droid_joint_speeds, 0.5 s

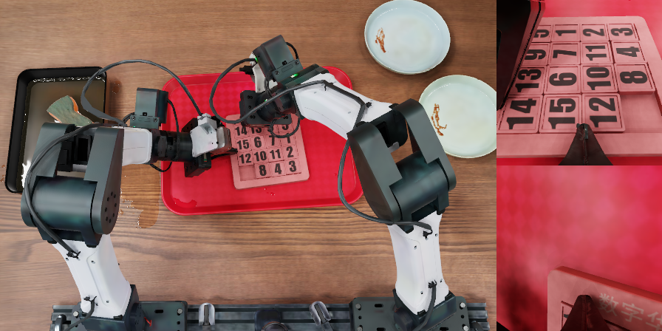R joints 29 127 84 -26 -23 24, 395 34 28, 11 50 -86, 16 -86 -48, 0. L joints -7 117 49 -2 56 66, 323 67 27, 8 -85 -52, -100 -10 0, 0. Camera 14 28 918, 30 0 -95, -2 -100 -1

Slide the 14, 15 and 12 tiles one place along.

[0.00, 0.00, 0.01, -0.01, 0.00, 0.00, 1.00, 0.00, 0.00, 0.00, 0.00, 0.00, 0.00, 1.00]
